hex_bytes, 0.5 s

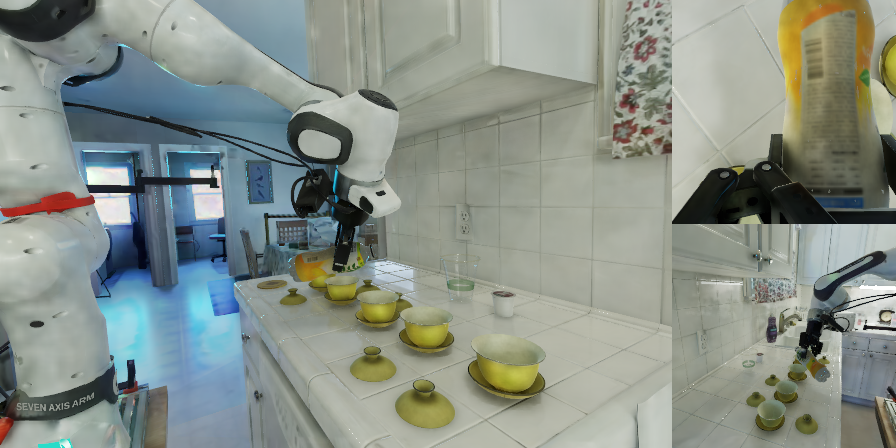R -1 136 704, -22 83 51, 12 -50 86, 63. Camera 280, 0 9 100, 100 5 0

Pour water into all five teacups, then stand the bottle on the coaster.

74982076593A3EA5F2BC1
